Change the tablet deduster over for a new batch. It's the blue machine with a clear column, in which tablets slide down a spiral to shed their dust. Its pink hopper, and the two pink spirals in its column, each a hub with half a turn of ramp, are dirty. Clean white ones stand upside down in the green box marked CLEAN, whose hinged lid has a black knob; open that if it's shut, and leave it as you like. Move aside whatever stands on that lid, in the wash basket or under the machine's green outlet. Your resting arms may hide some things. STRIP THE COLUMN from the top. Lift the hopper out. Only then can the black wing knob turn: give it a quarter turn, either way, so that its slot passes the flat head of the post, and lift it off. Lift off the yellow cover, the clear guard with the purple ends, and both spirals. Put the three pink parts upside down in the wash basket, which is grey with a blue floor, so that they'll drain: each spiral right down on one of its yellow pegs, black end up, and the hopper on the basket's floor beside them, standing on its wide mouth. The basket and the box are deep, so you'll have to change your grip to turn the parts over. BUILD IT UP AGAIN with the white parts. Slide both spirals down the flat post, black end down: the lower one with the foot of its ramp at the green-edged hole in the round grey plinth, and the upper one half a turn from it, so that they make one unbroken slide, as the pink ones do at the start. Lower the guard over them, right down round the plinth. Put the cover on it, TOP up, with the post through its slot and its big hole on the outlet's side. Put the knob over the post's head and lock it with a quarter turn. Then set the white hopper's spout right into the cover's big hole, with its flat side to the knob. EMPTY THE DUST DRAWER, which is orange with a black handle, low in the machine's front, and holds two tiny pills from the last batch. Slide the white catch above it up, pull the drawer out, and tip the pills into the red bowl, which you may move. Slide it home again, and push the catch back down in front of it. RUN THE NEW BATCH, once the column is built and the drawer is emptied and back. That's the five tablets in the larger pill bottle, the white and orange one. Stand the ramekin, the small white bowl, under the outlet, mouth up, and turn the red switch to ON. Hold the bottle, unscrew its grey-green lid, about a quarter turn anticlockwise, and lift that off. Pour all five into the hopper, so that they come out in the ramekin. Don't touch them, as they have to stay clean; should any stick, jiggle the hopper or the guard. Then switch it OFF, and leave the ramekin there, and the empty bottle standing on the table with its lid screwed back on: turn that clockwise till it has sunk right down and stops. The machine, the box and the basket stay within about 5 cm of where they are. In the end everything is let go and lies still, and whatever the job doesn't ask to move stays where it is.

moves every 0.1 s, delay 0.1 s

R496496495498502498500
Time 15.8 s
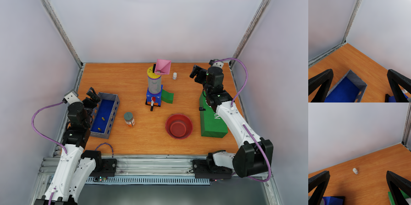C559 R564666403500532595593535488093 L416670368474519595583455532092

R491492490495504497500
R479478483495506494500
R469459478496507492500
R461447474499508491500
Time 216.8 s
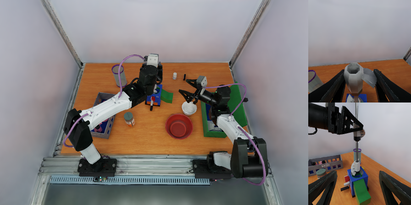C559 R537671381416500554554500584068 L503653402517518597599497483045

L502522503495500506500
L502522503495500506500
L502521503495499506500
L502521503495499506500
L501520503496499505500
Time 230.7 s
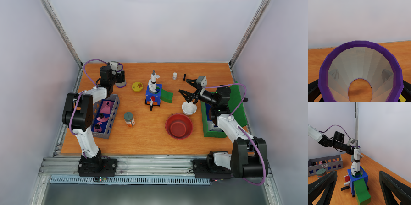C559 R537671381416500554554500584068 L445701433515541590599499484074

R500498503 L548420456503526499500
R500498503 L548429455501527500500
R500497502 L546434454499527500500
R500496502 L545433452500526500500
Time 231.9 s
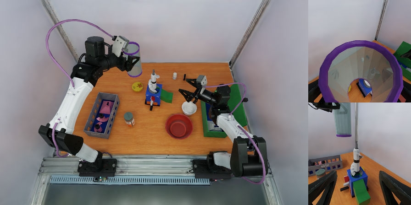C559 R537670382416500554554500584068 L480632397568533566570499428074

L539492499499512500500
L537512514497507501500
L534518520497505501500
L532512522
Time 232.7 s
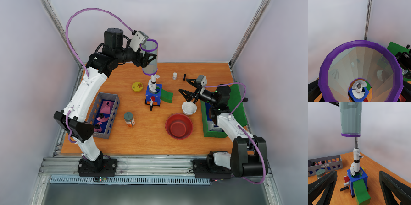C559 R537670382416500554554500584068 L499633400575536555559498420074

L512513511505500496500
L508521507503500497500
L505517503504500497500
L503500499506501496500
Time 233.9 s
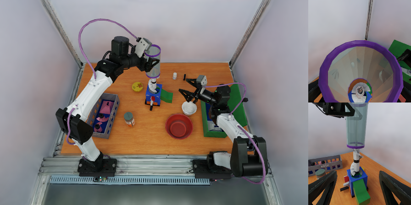C559 R537670382416500554554500584068 L502642403575534556560498420074

L502500500
L502503500
L501504500
L501504500
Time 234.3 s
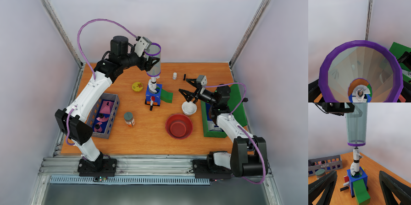C559 R537670382416500554554500584068 L502641403576532556560499420074

L501504500
L501504500
L501504500
L501504500
L500504501
L500504501
L500504501
L500504501
L500504501
L500503501
L500503501
L500503501
L501506501500500501509
L501509501
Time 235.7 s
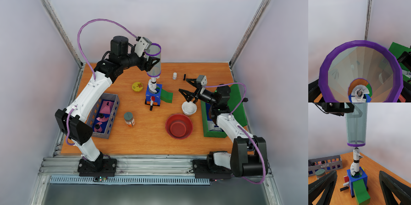C559 R537670382416500554554500584068 L503641403577532556559499419074

L502511501501501500500
L502508501
L502502501505501498500
L502495501507501497500
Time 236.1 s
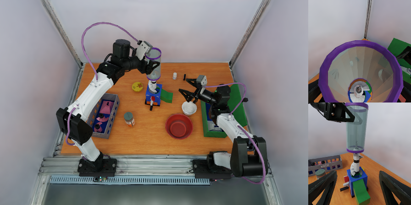C559 R537670382416500554554500584068 L503648403576536554559496419074

L502492500508501497500
L502486499508501496500
L501485498509501497500
L500484497509501497500
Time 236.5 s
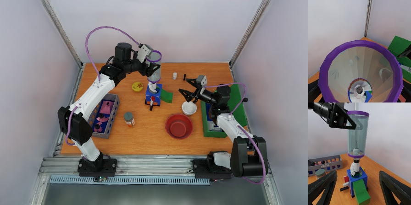C559 R537670382416500554554500584068 L503653404576536554559496419074

L499486497509501497500
L498486496509501497500
L498484496510501497500
L498482496510501497500
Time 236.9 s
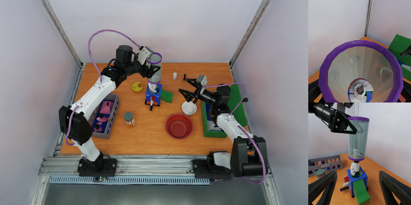C559 R537670382416500554554500584069 L504657404576537554559496419074

L497479496510501497500
L497479496510501498500
L497481495510501499500
L497483495510501500500
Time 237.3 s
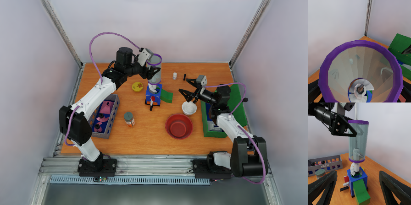C559 R537670382416500554554500584069 L504658404576536554559497419074

L497485496509501500500
L497486496509500500500
L498486496509500500500
L498486496509500500500
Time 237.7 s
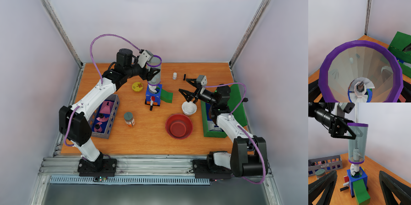C559 R537670382416500554554500584069 L503661404576537554558498419074

L498485497509500500500
L498484498509500500500
L498486498508500500500
L498487498507499500500
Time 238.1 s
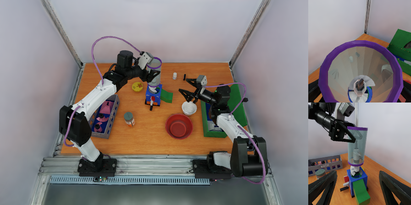C559 R537670382416500554554500584069 L503663403576538553558499419074

L498488498507499500500
L498489498507499500500
L498490499506499500500
L498491499506499500500
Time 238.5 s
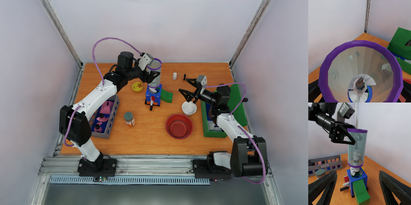C559 R537670382416500554554500584069 L503665403576538553558499418074

L498491499505499500500
L498493499505500500500
L499494499504500499500
L499493499504500499500
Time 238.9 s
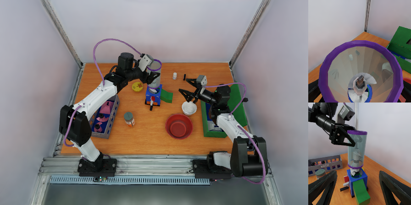C559 R537670382416500554554500584069 L503667403575539553558499419074

L499494499504500499500
L499495500504500498500
L499497500504500497500
L499497500504500497500
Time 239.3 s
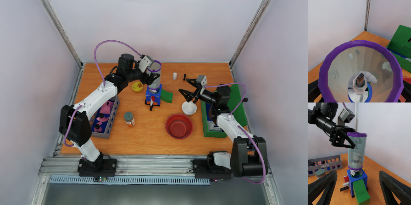C559 R537670382416500554554500584069 L503669403575539553558498419074

L499495500504500496500
L500494500504500496500
L500494500505500496500
L500493500505500495500
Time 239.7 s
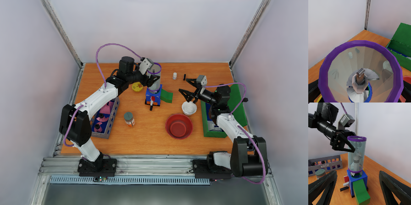C559 R537670382416500554554500584069 L503673403575539553558498419074

L500493501505500495500
L500492501506500495500
L500490501506500495500
L500491500506500496500
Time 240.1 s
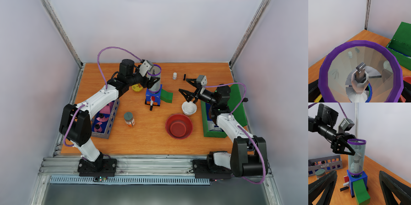C559 R537670382416500554554500584069 L503676403576538553558498419074

L500491501505500496500
L500492500505500497500
L500493501505500497500
L500495501505500497500
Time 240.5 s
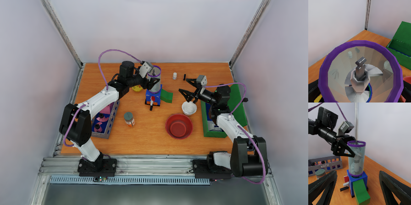C559 R537670382416500554554500584069 L503678403576537554558498419074

L499496501505500497500
L500494502505500498500
L499494502505500498500
L500495502504500498500
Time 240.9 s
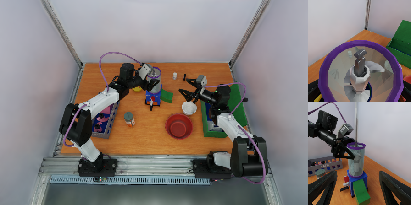C559 R537670382416500554554500584069 L503680402576536554558498419074

L500498502504500498500
L500500501503500499500
L499502501
L499505501
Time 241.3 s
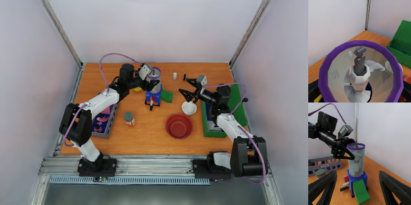C559 R537670382416500554554500584069 L503680402576535555558499419074

L499506501
L499505501
L499505501
L499505501
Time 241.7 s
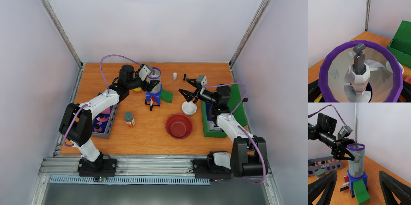C559 R537670382416500554554500584069 L503681402577533555558500419074

L499505501
L499505501
L499505501
L499505501
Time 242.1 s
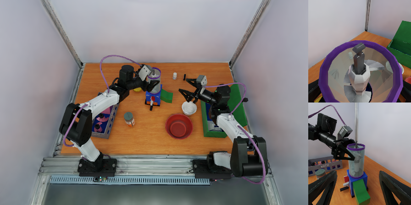C559 R537670382416500554554500584069 L503681402577533555558500419074

L499505501
L500505501
L500505500
L500505500
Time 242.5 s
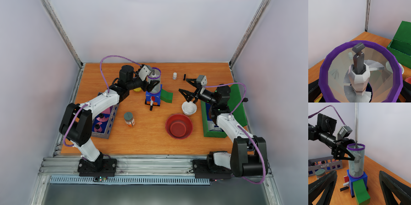C559 R537670382416500554554500584069 L503681402577532555558501419074

L499505501
L500504501
L500504501
L500504500
L499504501
L499504501
L500504500
L500504500
L500504500
L499504501
L500500500500500500500
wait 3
R504508512496508501494 L500500500500500500518
R509516524493516502494 L500500500500500500518
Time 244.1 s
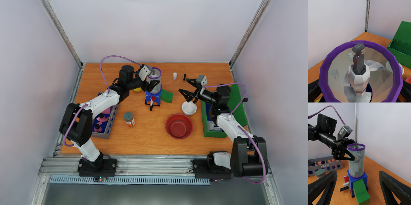C559 R537670382416500554554500584068 L503681402577532555558501419076

R515533541487527502489 L500499499500500500513
R519547552483534502489 L500495498
R522556559480539501489 L489491490500501500500
R525557562481542500494 L479489482
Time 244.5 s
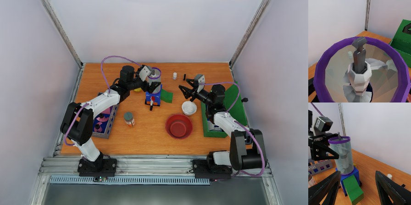C559 R539681392429508570570509571054 L503683403577533555558500419091

R528554562483544498500 L458483472498500501500
R529545564486545496500 L440473466498498501500
R530535566491545494500 L426468482497491502500
R530534565492544492500 L422474497494486504500
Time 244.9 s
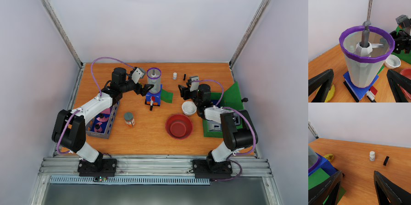C559 R544704408460530586592516537051 L491680397574536557561498421091

R530539562492543490500 L428501516490480507500
R529543558492542489500 L435522529487476508500
R522534549495535490500 L454541534489475508500
R516525540497527492500 L467554539490474508500
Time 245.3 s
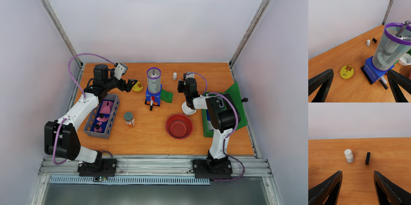C559 R549719427497541591600506501051 L468679402559544568577496436091

R512509523500518495500 L484565538492475507500
R510497513501512498500 L494569536495476506500
R507491505502508500500 L507571530497479505500
R504489505502505501500 L513567528499482504500
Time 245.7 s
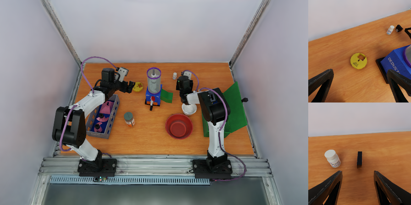C559 R552727433514544589599499485051 L463702411539558571589497454091

R501488506503503501500 L512551524501485503500
R500488506503503502500 L509536520502488502500
R499489505503502502500 L504513515504491500500
R499493503 L501497513505494498500
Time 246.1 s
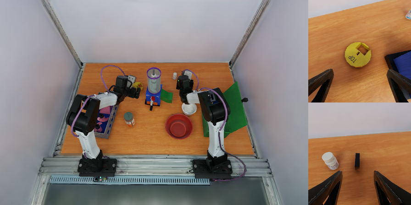C559 R553725434517543589598499482051 L468724414528566570593500463091

R499497501 L500488511506496498500
R500498500 L501487510506497498500
R500498500 L501488509505498498500
R500498500 L501489508504498498500
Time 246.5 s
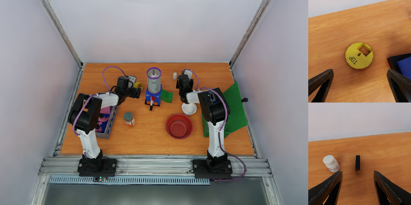C559 R553724434517542589598500481051 L468724416526564572594500466091

R500498500 L501491506503498498500
R500498500 L501492505503499499500
R500498500 L502493504
R500498500 L502494503
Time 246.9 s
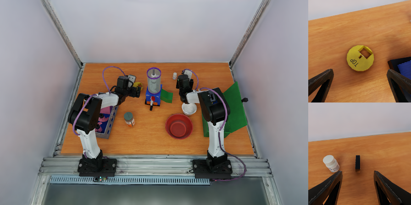C559 R553724434517542589598500481051 L467723417525563574595500467091

L502496502
L502497501
L501498501
hold
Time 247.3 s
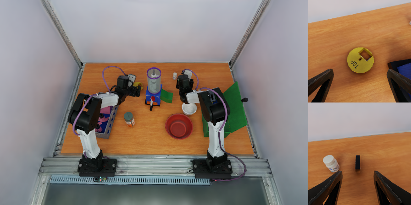C559 R553724434517542589598500481051 L468722417526562575595500467091

hold
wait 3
R500504507 L502507505
R501510514 L504513511
R502517521 L506522516
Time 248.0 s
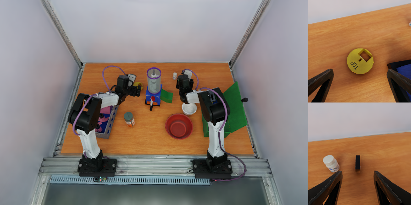C559 R552724435517542589598500481051 L468722418526561575595500467091

R503529525 L507530518
R505541525497498499500 L506532518
R509544525497499498500 L507530519
R510538525 L507526519
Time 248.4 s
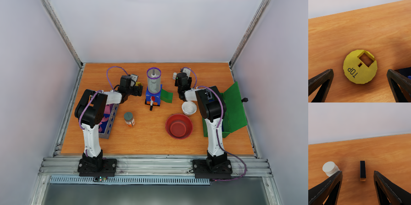C559 R551728441516541590598501481051 L470730424525562574595500467091

R509531525 L507524518500500499500
R506522518 L504516511
R505516511 L502509506
R504513505 L500504501
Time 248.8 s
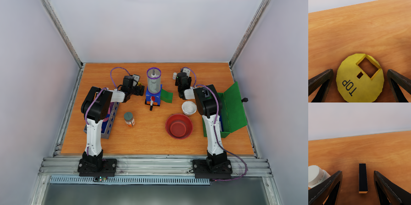C559 R553735447517542589598501481051 L472737428525563574595500467091

R504511504 L500502501
R504511504 L500503501
R504511503 L500503501
R504509501 L500503500
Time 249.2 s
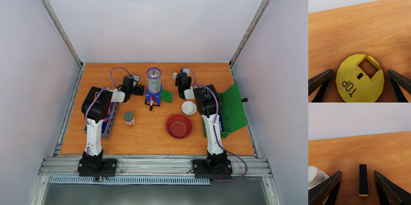C559 R553736448516542589598500482051 L472737429525562574595500467091

R502504501 L499504500
L499504499
R499498500 L499503499
hold
